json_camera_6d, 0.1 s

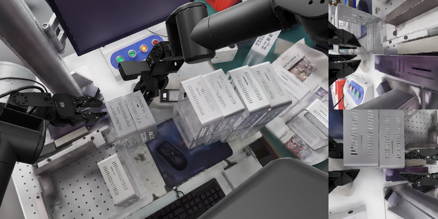R -88 -33 824, -42 52 75, -42 -84 34, 25. L -202 1 770, 64 -1 77, -43 -84 35, 34. Camera 811, 0 -38 -93
{"right": {"position": [-0.088, -0.033, 0.824], "rotation": [-0.803, 0.169, -0.572, -0.421, -0.840, 0.342], "gripper": 0.025}, "left": {"position": [-0.202, 0.001, 0.770], "rotation": [-0.641, 0.548, 0.537, -0.425, -0.836, 0.346], "gripper": 0.034}}

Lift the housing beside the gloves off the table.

{"right": {"position": [-0.089, -0.034, 0.823], "rotation": [-0.802, 0.170, -0.572, -0.421, -0.840, 0.341], "gripper": 0.000}, "left": {"position": [-0.202, -0.001, 0.769], "rotation": [-0.640, 0.549, 0.538, -0.426, -0.836, 0.346], "gripper": 0.034}}
